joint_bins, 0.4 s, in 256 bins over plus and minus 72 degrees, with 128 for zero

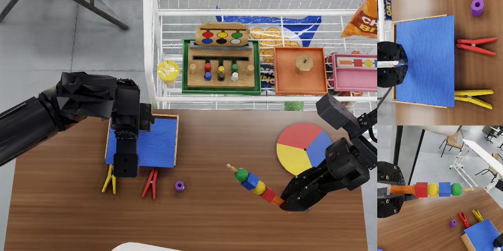R joints -65 -77 74 -117 -57 53 70, 264 -201 213, -39 68 -62, 75 -16 -64, 16. L joints -71 33 -87 -85 -41 -35 -68, 468 99 68, 17 -1 -99, 7 100 1, 7. Camera 148 -12 1070, 31 0 -95, -2 -100 0

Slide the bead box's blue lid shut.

128 128 128 128 128 128 128 0 126 128 129 130 133 127 126 91
